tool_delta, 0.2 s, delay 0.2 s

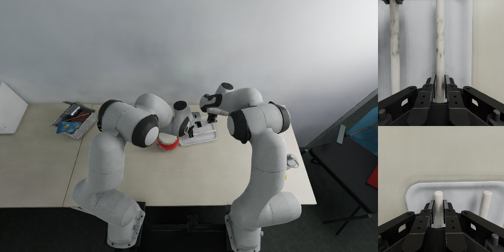R 160 1124 721, -20 98 -5, 21 -1 -98, 13. L 36 1123 616, 20 98 4, 21 0 -98, 13. Camera 1170, 2 86 51, 100 -2 0

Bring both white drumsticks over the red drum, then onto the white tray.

R501498511501499500487 L498500513500501500487
